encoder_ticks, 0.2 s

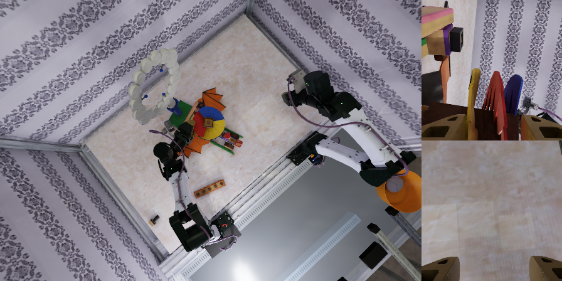R joints -6 59 54 -50 6 -1, 269 -348 181, 54 -17 -82, -14 -98 11, 48. L joints -10 112 62 38 62 -83, 431 61 173, 27 -96 -12, 11 -9 99, 37. Camera 259 98 950, 9 -6 -99, -65 -76 -1
1976,2721,2662,1479,2116,2031,48,1932,3326,2751,2478,2750,1098,37

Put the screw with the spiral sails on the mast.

1976,2721,2662,1479,2116,2031,48,1927,3340,2726,2522,2745,1096,36
